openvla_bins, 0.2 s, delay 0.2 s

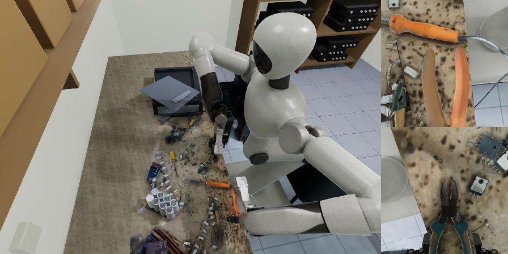R 147 117 1121, 0 71 71, -99 -7 7, 48. L 202 402 874, -7 37 92, 99 -8 10, 31. Camera 990, 0 -66 -75

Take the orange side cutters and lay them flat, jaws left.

128 128 128 128 128 128 173 130 134 130 128 128 128 0
